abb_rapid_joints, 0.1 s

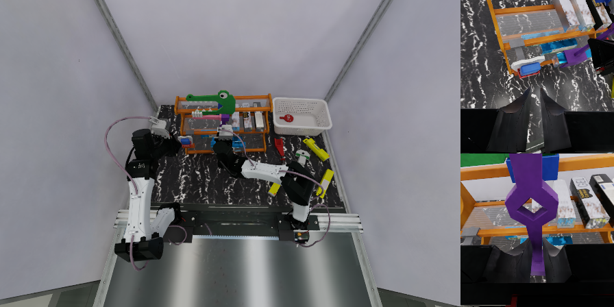R joints 61 108 75 23 57 10, 363 71 238, 99 7 -9, 6 -100 -5, 16. L joints 6 52 62 -40 24 1, 274 267 293, 84 -31 -45, -25 -95 19, 15. Camera -152 17 975, 49 2 -87, 3 -100 -1
T_ROB_R: MoveAbsJ [61.3,107.8,75.5,23.2,57.2,10.5], vmax, fine, tool0;
T_ROB_R: g_MoveTo 15.9;
T_ROB_L: MoveAbsJ [5.8,52.1,62.0,-40.0,23.6,0.8], vmax, fine, tool0;
T_ROB_L: g_MoveTo 14.6;

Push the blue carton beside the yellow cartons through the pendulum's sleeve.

T_ROB_R: MoveAbsJ [60.1,109.9,78.6,21.3,56.3,9.2], vmax, fine, tool0;
T_ROB_R: g_MoveTo 0.0;
T_ROB_L: MoveAbsJ [12.6,51.4,64.2,-46.5,19.7,4.5], vmax, fine, tool0;
T_ROB_L: g_MoveTo 13.9;
